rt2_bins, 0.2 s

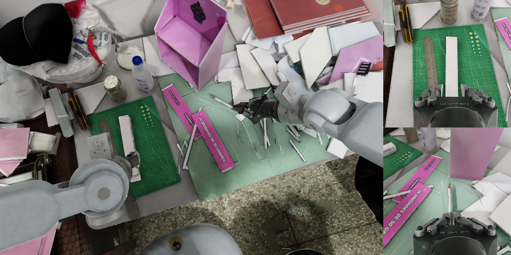R 488 -358 29, 53 41 -75, 61 -79 0, 8. L 446 1 58, 39 -4 -92, -11 -99 0, 39. Camera 243 -123 766, 29 -11 -95, -34 -94 0

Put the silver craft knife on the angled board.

0 124 126 138 128 128 128 255 128 128 129 128 128 128 155
